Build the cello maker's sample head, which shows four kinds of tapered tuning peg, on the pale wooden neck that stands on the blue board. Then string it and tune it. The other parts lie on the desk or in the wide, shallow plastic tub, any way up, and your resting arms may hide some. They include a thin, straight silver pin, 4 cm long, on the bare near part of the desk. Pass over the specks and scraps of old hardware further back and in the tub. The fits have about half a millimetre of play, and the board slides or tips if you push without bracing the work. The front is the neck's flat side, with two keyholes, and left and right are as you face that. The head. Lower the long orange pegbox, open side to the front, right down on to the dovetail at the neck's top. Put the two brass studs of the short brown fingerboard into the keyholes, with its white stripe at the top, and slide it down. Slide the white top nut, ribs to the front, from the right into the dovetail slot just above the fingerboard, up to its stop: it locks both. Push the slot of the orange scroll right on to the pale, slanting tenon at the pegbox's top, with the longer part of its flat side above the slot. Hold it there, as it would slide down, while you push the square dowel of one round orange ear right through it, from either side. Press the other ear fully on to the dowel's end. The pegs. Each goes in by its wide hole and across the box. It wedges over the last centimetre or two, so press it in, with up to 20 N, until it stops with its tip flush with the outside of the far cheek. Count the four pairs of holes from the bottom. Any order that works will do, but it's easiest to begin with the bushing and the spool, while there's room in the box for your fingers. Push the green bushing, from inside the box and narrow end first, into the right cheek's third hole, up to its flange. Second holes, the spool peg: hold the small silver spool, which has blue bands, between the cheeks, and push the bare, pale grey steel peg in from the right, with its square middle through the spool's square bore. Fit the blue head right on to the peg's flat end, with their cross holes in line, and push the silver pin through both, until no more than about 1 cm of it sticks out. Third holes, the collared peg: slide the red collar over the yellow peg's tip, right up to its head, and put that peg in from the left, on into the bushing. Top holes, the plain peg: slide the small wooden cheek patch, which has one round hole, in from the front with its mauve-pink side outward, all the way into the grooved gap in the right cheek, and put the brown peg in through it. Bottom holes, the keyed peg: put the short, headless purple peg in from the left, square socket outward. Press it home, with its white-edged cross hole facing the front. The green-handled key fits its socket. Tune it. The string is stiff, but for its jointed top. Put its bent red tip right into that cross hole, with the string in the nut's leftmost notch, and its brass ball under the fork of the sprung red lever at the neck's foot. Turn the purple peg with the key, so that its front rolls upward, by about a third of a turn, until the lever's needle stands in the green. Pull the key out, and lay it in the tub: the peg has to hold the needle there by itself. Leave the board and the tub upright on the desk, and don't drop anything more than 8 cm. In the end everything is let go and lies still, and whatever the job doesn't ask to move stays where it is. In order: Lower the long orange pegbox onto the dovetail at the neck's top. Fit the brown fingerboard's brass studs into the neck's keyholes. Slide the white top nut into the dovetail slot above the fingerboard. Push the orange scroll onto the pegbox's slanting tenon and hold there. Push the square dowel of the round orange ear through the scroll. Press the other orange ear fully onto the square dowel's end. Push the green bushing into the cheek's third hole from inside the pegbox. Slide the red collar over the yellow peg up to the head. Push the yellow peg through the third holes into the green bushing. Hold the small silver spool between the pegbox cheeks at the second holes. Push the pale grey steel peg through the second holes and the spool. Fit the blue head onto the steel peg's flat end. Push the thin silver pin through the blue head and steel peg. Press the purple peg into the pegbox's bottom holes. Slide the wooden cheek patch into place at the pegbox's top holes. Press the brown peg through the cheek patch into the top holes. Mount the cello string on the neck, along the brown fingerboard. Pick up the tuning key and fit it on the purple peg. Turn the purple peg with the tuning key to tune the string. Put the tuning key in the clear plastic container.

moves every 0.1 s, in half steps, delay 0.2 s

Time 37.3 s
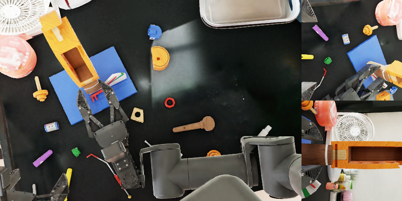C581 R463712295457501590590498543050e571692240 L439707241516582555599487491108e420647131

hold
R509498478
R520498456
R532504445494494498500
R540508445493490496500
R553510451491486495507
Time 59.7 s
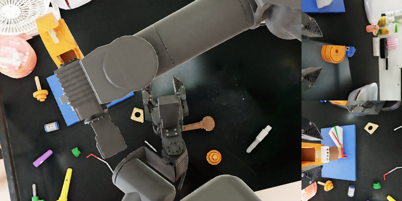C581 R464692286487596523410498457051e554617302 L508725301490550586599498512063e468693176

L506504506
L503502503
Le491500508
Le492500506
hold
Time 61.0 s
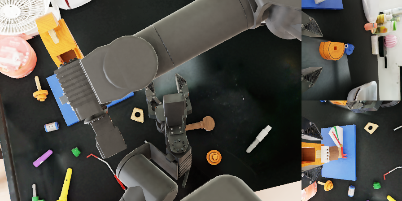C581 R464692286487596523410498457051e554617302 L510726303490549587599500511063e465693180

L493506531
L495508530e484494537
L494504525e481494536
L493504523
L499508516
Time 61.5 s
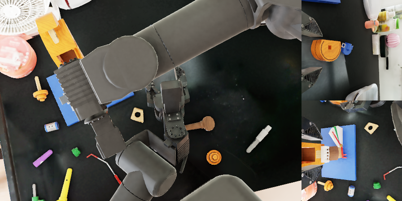C581 R464692286487596523410498457051e554617302 L508729311490549586599499512063e465692187

L499506516
L499500510e485494521
L499500510e480494523
L498502514
L498506514
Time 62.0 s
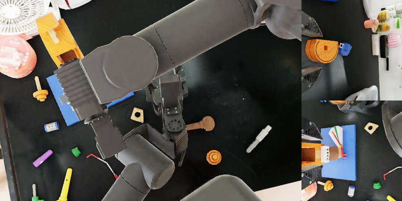C581 R464692286487596523410498457051e554617302 L508730314490549586599500512063e463691191

L500504513
L500500508500500500460
L501498504502500501460e490496512
L499498502502500501460e491496510
L498500501499500502460
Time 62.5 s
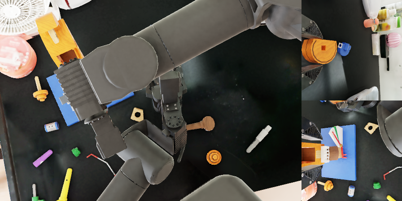C581 R464692286487596523410498457051e554617302 L508731317490549587599499512046e462691194

L498500501500500500460
L500500500500500500460
hold
hold
hold
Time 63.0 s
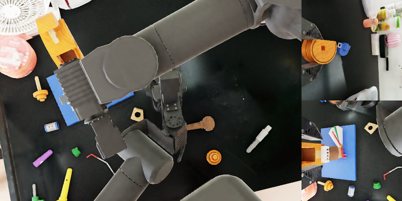C581 R464692286487596523410498457051e556617302 L508731317490549587599500512046e461690194

hold
R528470492489492507492 L499476498
R556440482479486514492 L499454496502502499490
R568420489477484520494 L499434491509508497490
R569420488477484520500 L495432484514512496490
R568422489477484520500 L495434469518518495490
R568422489477484520500 L497432461521522494490e422484460
R570422490477484520500e603508479 L496434453525524493490e419478450
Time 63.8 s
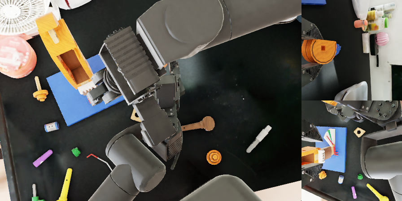C581 R478677280472596502419477447044e578614303 L507720313496544590600498505046e454689191

R568422489477484520500e592510474 L496432451528526492490
R569426488477484520500 L493436448525526493490
R567426491478486518500 L494436446525526493490
R567424491478486518500 L494434446525526493490
R567424491475486520500 L494438444525526493490
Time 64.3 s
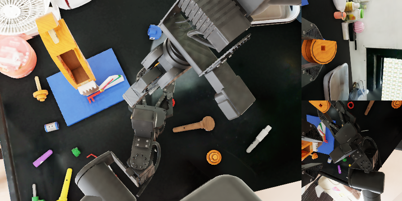C581 R497655274457586473436450442044e602614297 L505701301521519596598493480046e434682177

R542458500486494510500 L495440448523524492490
R512490510 L494444450523524492490
R501502504 L495460467516516495490
L493464467514516496490e487482473
L496452459521522494490e484480470
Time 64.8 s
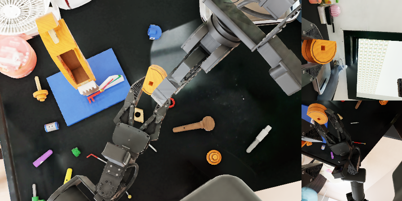C581 R505646272453579461444439444044e610614293 L504687290540499591591493460046e423674167

L490462470516514496490
L490466470514514496490
L494448458521520494490
L490462470516514496490
L492468472514514496490
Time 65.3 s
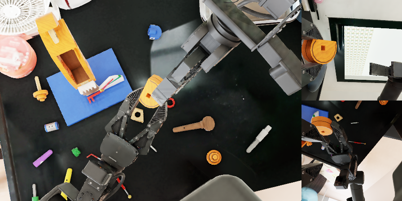C581 R505646272453579461444439444044e610614293 L503676280554484582583496444046e419669163

L495460467516516495490
L492460472516514496490
L494476486509508499490
L493480488509506499490
L496478484509508497490
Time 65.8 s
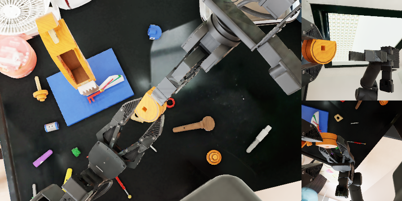C581 R505646273453579461444439444044e610614293 L502667273564472572575501434046e417666161

L496480486509508499490
L495482488507506498490
L494484492505506497490
L496488493504504499490
L498488493506504500490
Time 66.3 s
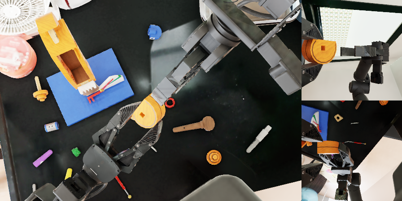C581 R505646273453579461444439444044e610614293 L501663269567466566571504430046e416665161

L499488491506504500490
L498488493504504499490
L497490495
L498494499
L498494499e506506495
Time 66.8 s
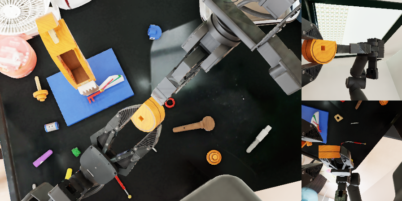C581 R505646273453579461444439444044e610614293 L501661267569463562568506427046e416665161

L500494500
hold
hold
hold
hold
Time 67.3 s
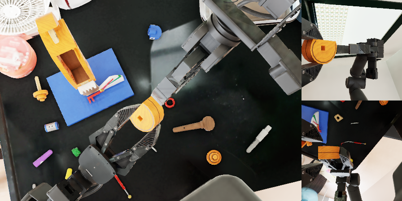C581 R505646273453579461444439444044e610614293 L501660267569463562568506427046e416665161

hold
hold
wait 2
R495514496499498502500
R490528493499498504500
R494520492
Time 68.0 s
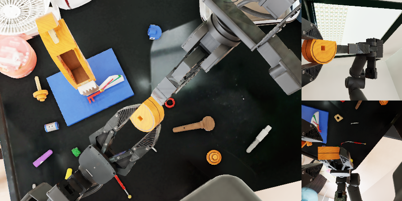C581 R505646273452579462444439444044e610614293 L501660267569463562568506427046e416665161

R495516490
R491516489499498502500
R493514489
R493510489
R491510489
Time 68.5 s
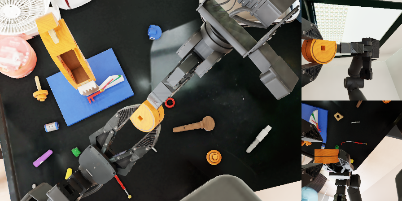C581 R503652272451578461446438444044e610616294 L501660267569463562568506427046e416665161

R491510489
R496506493
R496506493
R495508490
R493510489
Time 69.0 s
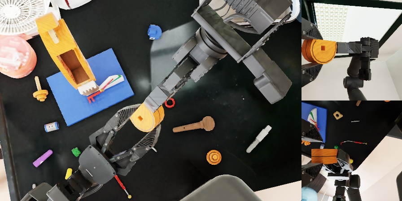C581 R502654271451578461446438443044e609617294 L501660267569463562568506427046e416665161

R493508489
R496504493500500500460
R500502494500500500460
R499500496500498500465
R501502496500498500469
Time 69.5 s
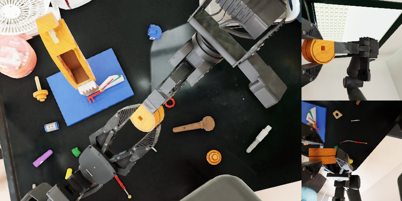C581 R501655270451578461446438444032e609618294 L501660267569463562568506427046e416665161

R501502496500500500469
R501502496500500500469
hold
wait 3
L498500499501500498514
L498500499501500498510
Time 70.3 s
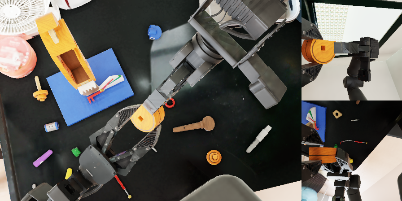C581 R501655269451578461446438444032e609618294 L501660267570463562568506427046e416665160

L500498500500500500508
L502506501
L500504500
hold
hold
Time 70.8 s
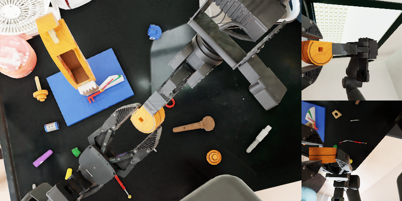C581 R501656269451578461446438443032e609618294 L501660267569462562568506427055e416665160

L489510488
L479514481
L475518480
L485510489
L488508490
L489506488
L486510490
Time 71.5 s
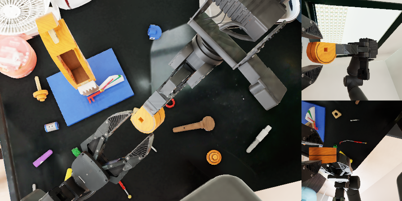C581 R501656269451578461446438444032e609618294 L497662263570463561568507427055e415663158

L488510490
L488508490
L490508491
L490508491
L493506496
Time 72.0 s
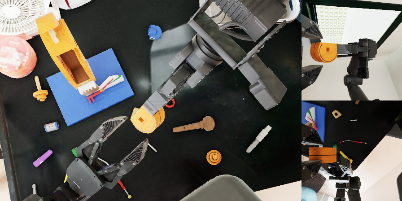C581 R501656269451578461446438444032e609618294 L494663261570463561568507427055e414661156

L496504499
hold
hold
L479520506489490501500
L458538514478480504500
L451546516473476506500
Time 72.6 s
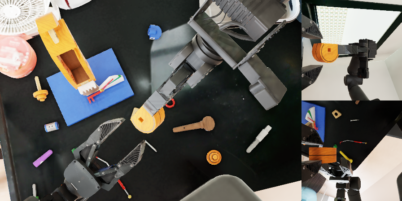C581 R501656269451578461446438444032e609618294 L492665261569464563569506428055e414660155

L451542516473478506500
L452542514473478506500
L451542516473476506500
L454542515474478504500
L454542515474478504500
